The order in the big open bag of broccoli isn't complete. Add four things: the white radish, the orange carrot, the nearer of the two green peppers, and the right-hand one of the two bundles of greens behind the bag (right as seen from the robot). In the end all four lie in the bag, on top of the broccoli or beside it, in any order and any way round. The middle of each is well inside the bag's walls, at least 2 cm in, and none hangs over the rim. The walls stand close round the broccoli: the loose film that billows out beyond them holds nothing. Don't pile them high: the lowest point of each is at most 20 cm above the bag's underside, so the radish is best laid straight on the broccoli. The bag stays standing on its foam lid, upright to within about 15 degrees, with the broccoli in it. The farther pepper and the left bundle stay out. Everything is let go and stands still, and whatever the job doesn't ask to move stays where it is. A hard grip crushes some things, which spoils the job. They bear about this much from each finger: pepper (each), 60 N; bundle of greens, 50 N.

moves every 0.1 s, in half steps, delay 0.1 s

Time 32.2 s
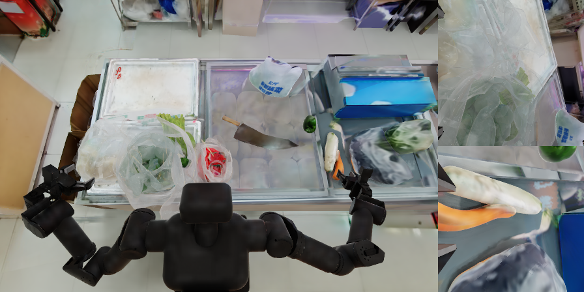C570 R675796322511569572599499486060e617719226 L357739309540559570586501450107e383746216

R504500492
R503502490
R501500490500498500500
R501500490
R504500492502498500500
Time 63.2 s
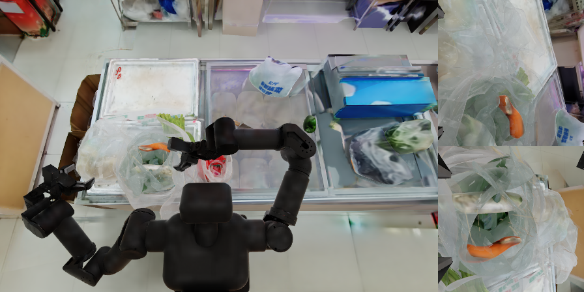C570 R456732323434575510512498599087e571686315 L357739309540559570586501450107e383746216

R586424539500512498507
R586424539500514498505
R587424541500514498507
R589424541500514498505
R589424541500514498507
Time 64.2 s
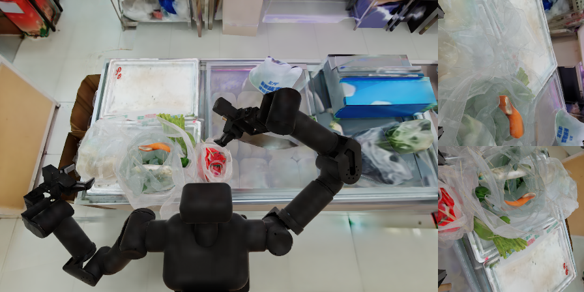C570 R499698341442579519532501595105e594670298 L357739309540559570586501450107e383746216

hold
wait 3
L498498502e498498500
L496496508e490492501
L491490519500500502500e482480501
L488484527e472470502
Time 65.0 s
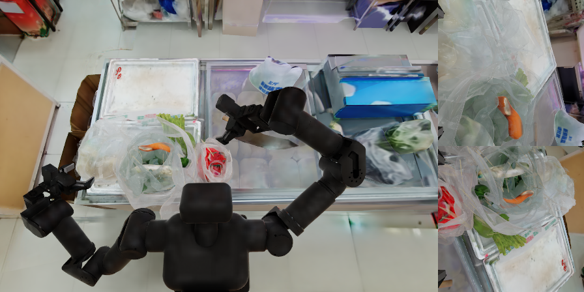C570 R501696341442579520533500594105e595668296 L357738310540558571586501450107e382744217

L488480537500502504500e464460504
L487478547e458450509
L487476555498500504500e453440513
L490474565496500506500e449432521
L496474574496500504500e448424529
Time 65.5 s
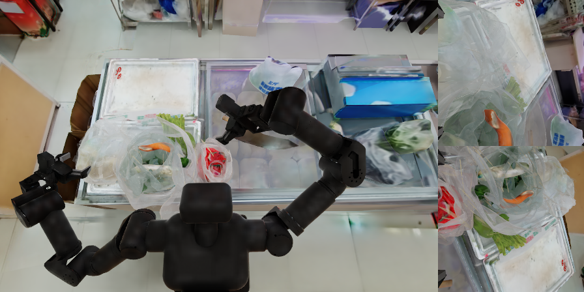C570 R500696341442579520533500594105e595668296 L353732322539558572587504450107e372733219

L503476584496500502500e450418537
L509482590492500502500e453412549
L518488597490498503500e458410561
L530494602490496503500e466410570
L540504606488496503500e475410580
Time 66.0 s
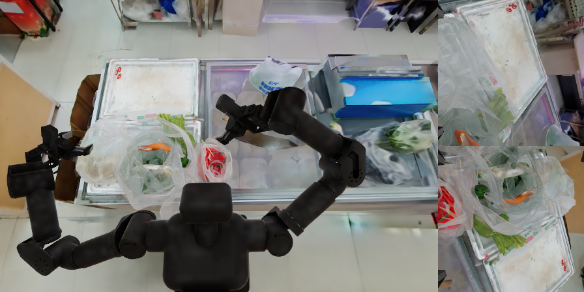C570 R500696341442579520533500594105e595668296 L355726342537560571587504452107e362715229

L551516607486494503500e484414593
L563526606482492503500e494420603
L574538604480492501500e507428612
L586552599480492503500e519440617
L594564589478492505500e529450618
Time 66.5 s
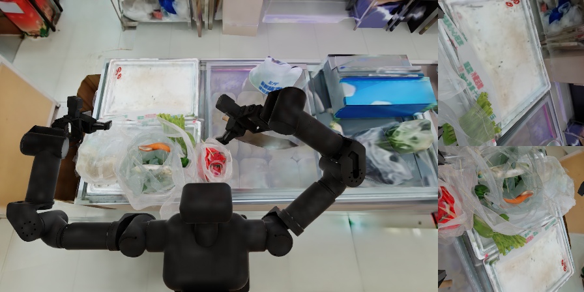C570 R500696341442579520533500594105e595668296 L370730372530569566592498460107e359693255

L603572578476492505500e541460620
L610580565474492506500e551472619
L613592551472492508500e561486617
L616594537473492510500e567496608
L622596523473494510500e572506600
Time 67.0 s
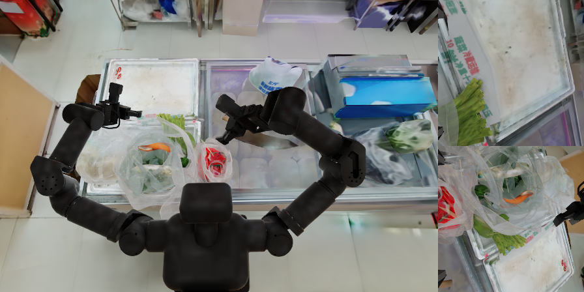C570 R500696341442579520533500594105e595668296 L396748389521582553595495470107e371685283

L621594511475494510500e576512590
L616592497475496510500e577518580
L609586487477498509500e576524570
L603578480477498509500e574526560
L595570474479498509500e569528550
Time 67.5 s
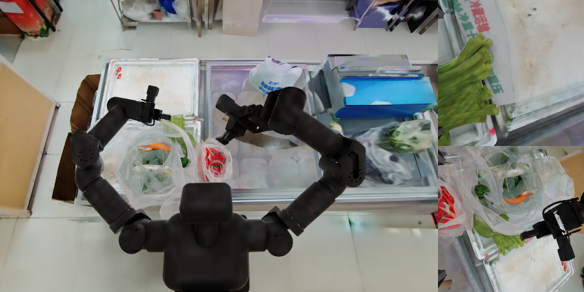C570 R500696341442579520533500594105e595668296 L425769390512593535597496477107e388688303

L584562471483500509500e563526540
L572552472484500507500e552524531
L557540477486500507500e543520523
L541528481490500505500e533514516
L527516488e517508509
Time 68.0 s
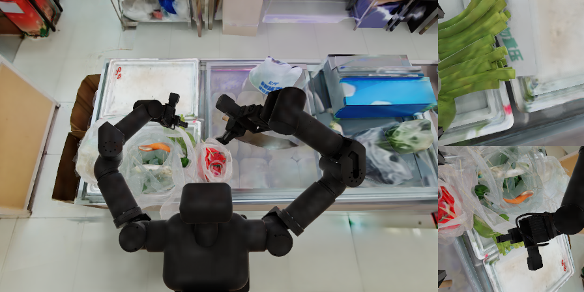C570 R500696341442579520533500594105e595668296 L442782384505597522598500478107e402694312

L510508495e506504502
L502504498
hold
hold
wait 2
L502504498500496500467
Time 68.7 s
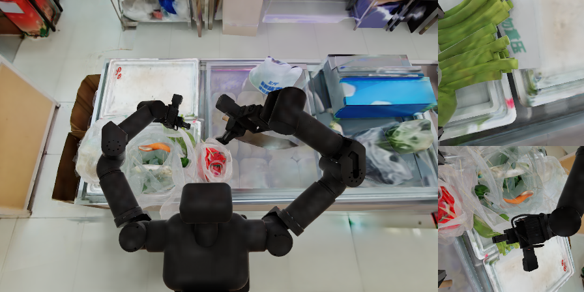C570 R500696341442579520533500594105e595668296 L444783383505598521598500478107e403695313

L502506498500490500467
L500508498498488500474
L496508500500486500493
L496506500500486500500
L500506496500490500500
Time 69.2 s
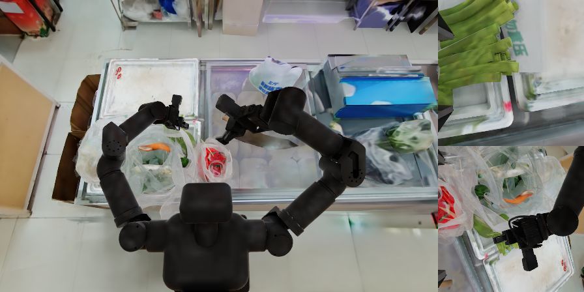C570 R500696341442579520533500594105e595668296 L445784383503598521599500487074e403696313

L498504500500490500500
L500506500500488500500
L498506500500486500500
L500506498500486500500
L500506500500486500500
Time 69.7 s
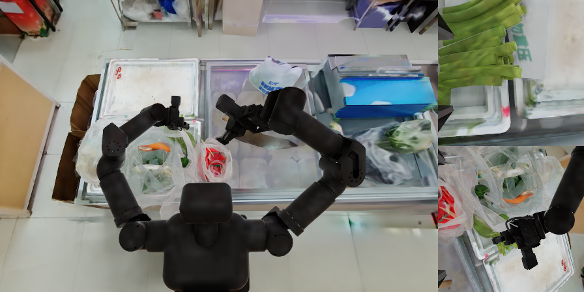C570 R500696341442579520533500594105e595668296 L445786383500598521600500497074e402697312

L500504500500488498500
L498504500500488498500
L498504498500488500500
L500506498500486500500
L500506498500486500500
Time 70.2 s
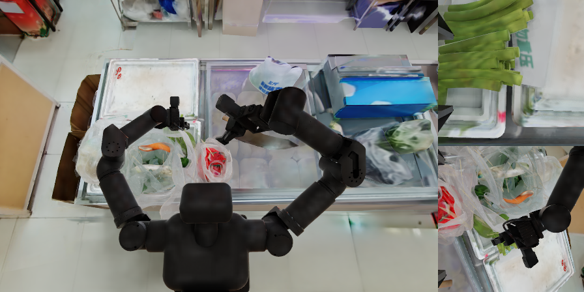C570 R500696341442579520533500594105e595668296 L445787383498598521600500507074e401699312

L498506498500486500500
L500504498500490500500
L500504498500490500500
L498504500500488500500
L498506500500486500500
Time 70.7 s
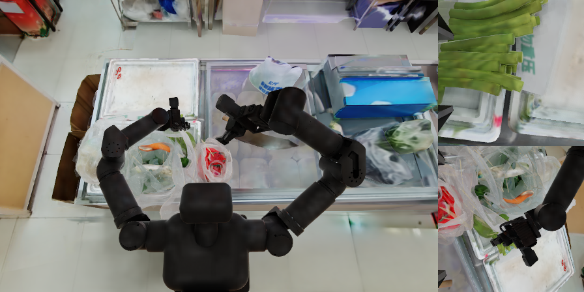C570 R500696341442579520533500594105e595668296 L445789383496598521599500516074e401700311

L498506498500486500500
L500506498498486498500
L498504498498488498500
L498504500500492500500
L500506500
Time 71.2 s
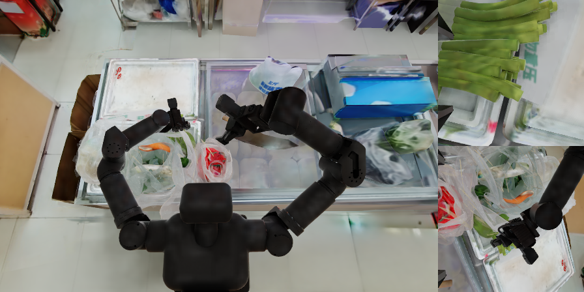C570 R500696341442579520533500594105e595668296 L445790382494598520596500527074e401702311

L498506500
L498506502500496500500
L498506502
L500506500
L500506500500496500500
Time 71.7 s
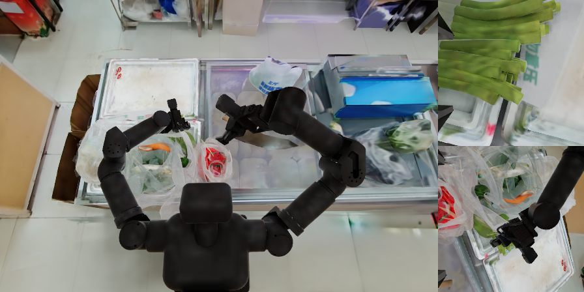C570 R500696341442579520533500594105e595668296 L445792383494598520596500529074e401703311

L500506502
L500506500
L498506500500496500500
L498506502e500516498
L498506500e500516498
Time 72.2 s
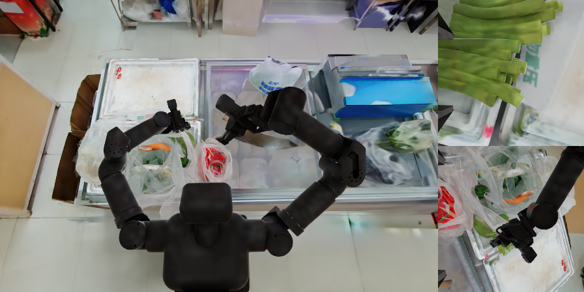C570 R500696341442579520533500594105e595668296 L445793383494598520595500531074e401704311

L500506500498496500500
L496506500
L498506502500496500500
L500506502
L500504500
